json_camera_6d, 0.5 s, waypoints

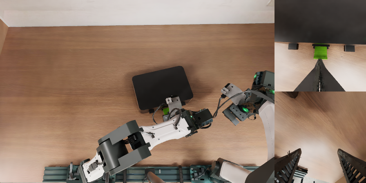R 404 69 785, 8 18 98, 75 -66 6, 94. L 146 105 850, -12 -12 98, 97 -23 9, 0. Camera 886, -2 -35 -93
{"right": {"position": [0.404, 0.069, 0.785], "rotation": [-0.653, -0.733, 0.190, 0.753, -0.655, 0.061], "gripper": 0.094}, "left": {"position": [0.146, 0.105, 0.850], "rotation": [-0.217, -0.965, -0.148, 0.969, -0.232, 0.090], "gripper": 0.000}}

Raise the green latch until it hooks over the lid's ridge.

{"right": {"position": [0.404, 0.069, 0.785], "rotation": [-0.653, -0.733, 0.189, 0.753, -0.656, 0.060], "gripper": 0.094}, "left": {"position": [0.149, 0.119, 0.872], "rotation": [-0.208, -0.967, -0.147, 0.971, -0.222, 0.084], "gripper": 0.000}}
